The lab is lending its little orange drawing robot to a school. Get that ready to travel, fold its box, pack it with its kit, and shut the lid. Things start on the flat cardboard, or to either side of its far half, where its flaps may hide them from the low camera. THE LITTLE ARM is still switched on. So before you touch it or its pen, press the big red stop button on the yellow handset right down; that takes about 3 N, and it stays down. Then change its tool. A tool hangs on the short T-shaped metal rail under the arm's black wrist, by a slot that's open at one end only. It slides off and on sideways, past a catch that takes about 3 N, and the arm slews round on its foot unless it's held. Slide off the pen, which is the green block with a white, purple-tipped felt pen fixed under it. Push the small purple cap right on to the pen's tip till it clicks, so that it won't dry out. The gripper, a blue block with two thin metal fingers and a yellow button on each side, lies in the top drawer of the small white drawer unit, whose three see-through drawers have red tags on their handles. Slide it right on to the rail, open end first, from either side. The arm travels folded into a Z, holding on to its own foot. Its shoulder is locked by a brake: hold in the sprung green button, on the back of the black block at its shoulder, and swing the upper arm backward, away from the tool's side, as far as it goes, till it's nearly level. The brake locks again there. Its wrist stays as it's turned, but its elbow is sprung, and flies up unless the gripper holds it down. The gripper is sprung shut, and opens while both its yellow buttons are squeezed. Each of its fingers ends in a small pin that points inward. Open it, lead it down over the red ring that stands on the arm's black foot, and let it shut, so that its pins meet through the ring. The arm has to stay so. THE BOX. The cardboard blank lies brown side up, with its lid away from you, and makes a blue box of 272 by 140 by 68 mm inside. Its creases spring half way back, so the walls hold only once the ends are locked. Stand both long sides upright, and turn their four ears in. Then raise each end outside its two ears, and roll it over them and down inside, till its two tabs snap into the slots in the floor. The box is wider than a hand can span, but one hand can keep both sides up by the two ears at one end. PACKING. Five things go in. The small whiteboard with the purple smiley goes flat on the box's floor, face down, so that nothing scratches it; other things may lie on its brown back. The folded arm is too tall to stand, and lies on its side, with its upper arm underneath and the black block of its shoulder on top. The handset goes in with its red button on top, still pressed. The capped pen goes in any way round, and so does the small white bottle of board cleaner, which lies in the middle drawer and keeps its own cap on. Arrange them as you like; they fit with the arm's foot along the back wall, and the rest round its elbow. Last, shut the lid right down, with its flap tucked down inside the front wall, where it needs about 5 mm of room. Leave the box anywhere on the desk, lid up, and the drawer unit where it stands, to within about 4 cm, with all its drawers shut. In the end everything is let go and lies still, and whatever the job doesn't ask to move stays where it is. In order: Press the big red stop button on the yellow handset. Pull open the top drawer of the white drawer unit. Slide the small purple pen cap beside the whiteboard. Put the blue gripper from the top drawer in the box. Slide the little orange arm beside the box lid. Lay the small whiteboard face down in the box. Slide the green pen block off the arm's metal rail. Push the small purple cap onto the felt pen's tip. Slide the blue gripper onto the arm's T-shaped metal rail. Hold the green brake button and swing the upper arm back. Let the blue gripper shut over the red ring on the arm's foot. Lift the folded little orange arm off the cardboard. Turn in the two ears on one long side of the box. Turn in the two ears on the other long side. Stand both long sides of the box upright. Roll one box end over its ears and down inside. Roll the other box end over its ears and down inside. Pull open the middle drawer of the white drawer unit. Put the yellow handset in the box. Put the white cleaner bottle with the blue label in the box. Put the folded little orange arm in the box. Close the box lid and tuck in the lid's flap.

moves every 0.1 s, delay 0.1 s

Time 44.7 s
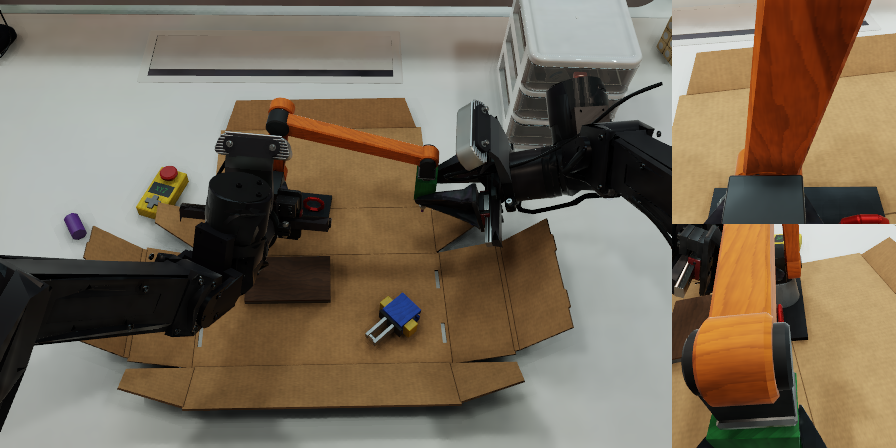C555 R525656371408538514514499599030 L482662379513542590599500486032

R495500480
R495499478
R495499478
R497500487
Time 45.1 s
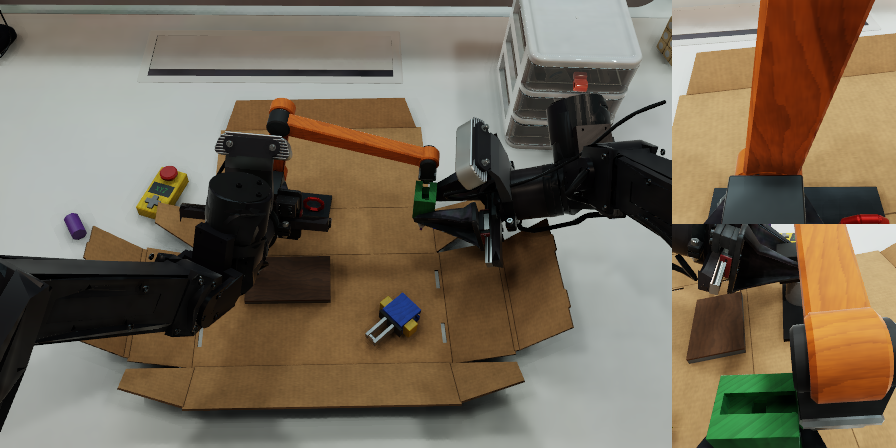C555 R524656364408537513514499599030 L482662379513542590599500486032

R498501495
R499501497
R499502497
R499502497
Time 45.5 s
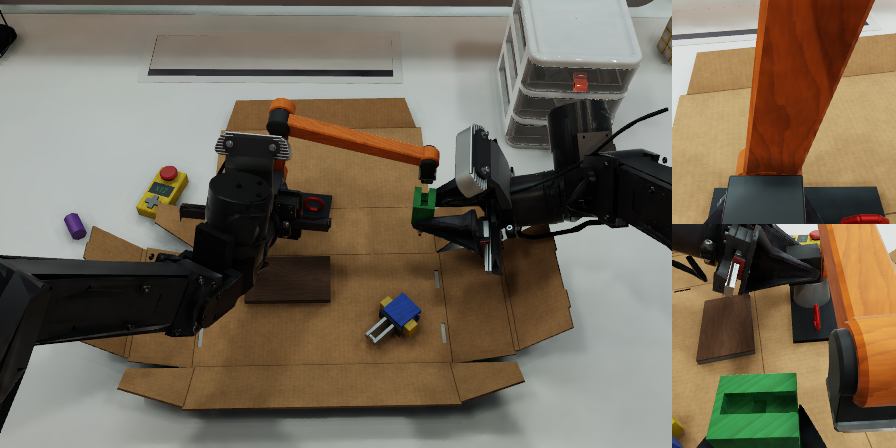C555 R524656363408537513514499599030 L482662379513542590599500486032

R499501497
R499501497
R499501497
R500501498
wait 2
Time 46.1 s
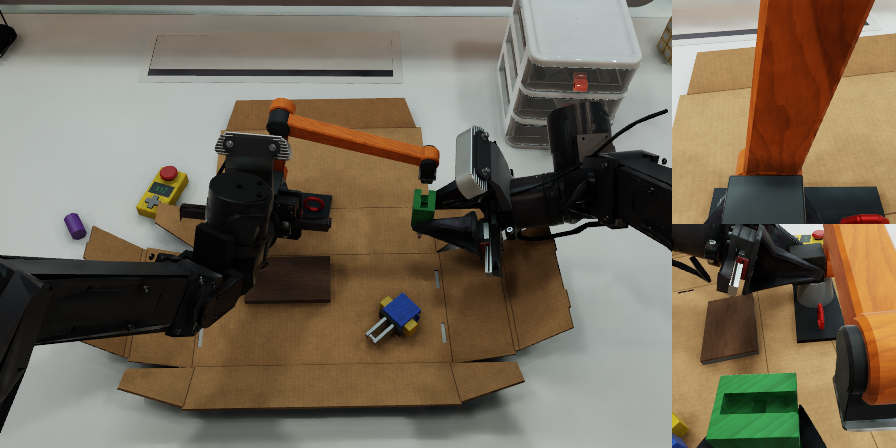C555 R524656362408536512513500599030 L482662379512542590599500486032

hold
hold
L500500500500500500529
L500500500500500500529
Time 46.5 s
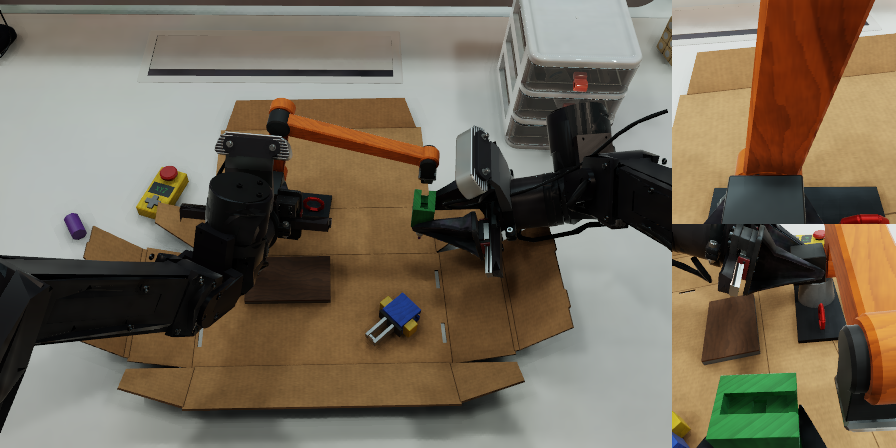C555 R524656362408536512513500599030 L482662379512542590599500487036

L503498500501501499519
L506489504504501497500
L506487505505501496500
L504490504504501497500
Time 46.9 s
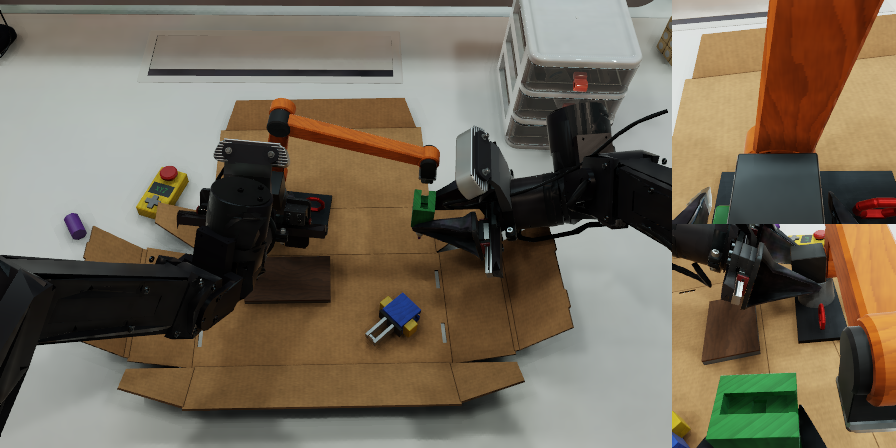C555 R524656362408536512513500599030 L481664378510545589599501488059

L503493503
L500490489
L497486476
L496478467
